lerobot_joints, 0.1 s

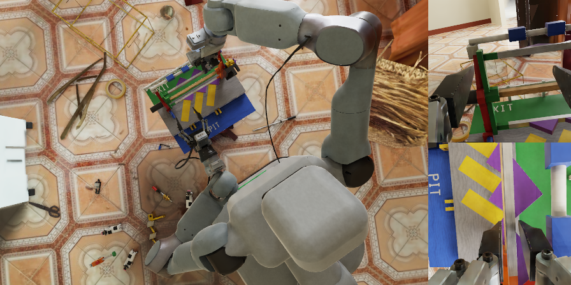R joints -114 -74 61 79 84 -21 -58, 513 -62 489, -9 27 -96, 99 -5 -11, 16. L joints 60 -46 31 -136 -21 14 -65, 416 88 504, 100 -8 -5, -9 -99 -13, 70. Camera 223 91 1533, 4 -3 -100, -56 -83 0
{"right_j1.pos": -114.3, "right_j2.pos": -74.5, "right_j3.pos": 61.4, "right_j4.pos": 79.3, "right_j5.pos": 84.1, "right_j6.pos": -20.8, "right_j7.pos": -57.5, "right_grip.pos": 16, "left_j1.pos": 60.3, "left_j2.pos": -46.1, "left_j3.pos": 31.4, "left_j4.pos": -136.2, "left_j5.pos": -20.6, "left_j6.pos": 14.2, "left_j7.pos": -65.3, "left_grip.pos": 69}

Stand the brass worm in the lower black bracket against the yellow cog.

{"right_j1.pos": -114.2, "right_j2.pos": -74.5, "right_j3.pos": 61.4, "right_j4.pos": 79.3, "right_j5.pos": 84.1, "right_j6.pos": -20.8, "right_j7.pos": -57.5, "right_grip.pos": 19, "left_j1.pos": 60.3, "left_j2.pos": -46.1, "left_j3.pos": 31.4, "left_j4.pos": -136.2, "left_j5.pos": -20.6, "left_j6.pos": 14.2, "left_j7.pos": -65.3, "left_grip.pos": 68}
